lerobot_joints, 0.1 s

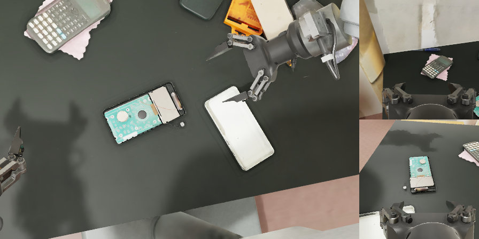R joints -3 31 -65 99 31 -5 -44, 338 -62 74, -12 67 -73, 98 18 1, 89. L joints 117 -70 -73 -136 -24 34 32, 289 335 215, 78 -21 -60, -24 -97 2, 89. Camera 178 173 858, 12 -18 -98, -18 -97 16
{"right_j1.pos": -3.4, "right_j2.pos": 30.5, "right_j3.pos": -65.3, "right_j4.pos": 99.4, "right_j5.pos": 31.2, "right_j6.pos": -4.5, "right_j7.pos": -43.9, "right_grip.pos": 100, "left_j1.pos": 117.3, "left_j2.pos": -69.9, "left_j3.pos": -72.5, "left_j4.pos": -136.1, "left_j5.pos": -24.4, "left_j6.pos": 34.2, "left_j7.pos": 31.7, "left_grip.pos": 100}

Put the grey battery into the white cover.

{"right_j1.pos": -5.5, "right_j2.pos": 35.2, "right_j3.pos": -63.6, "right_j4.pos": 97.3, "right_j5.pos": 30.7, "right_j6.pos": -3.4, "right_j7.pos": -45.2, "right_grip.pos": 100, "left_j1.pos": 117.3, "left_j2.pos": -69.9, "left_j3.pos": -72.5, "left_j4.pos": -136.1, "left_j5.pos": -24.4, "left_j6.pos": 34.2, "left_j7.pos": 31.7, "left_grip.pos": 100}
